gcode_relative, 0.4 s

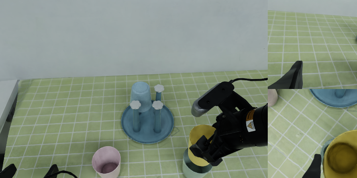R 219 -120 191, 35 28 -89, 62 -78 0, 75. L 176 266 156, 94 -16 -31, -12 -98 14, 100. Camera 10 31 573, 69 1 -72, -2 -100 -4

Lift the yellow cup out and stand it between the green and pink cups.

T1 G91 G1 X3.2 Y41.0 Z-1.0 A0.1 B0.1 C5.0 S70.1
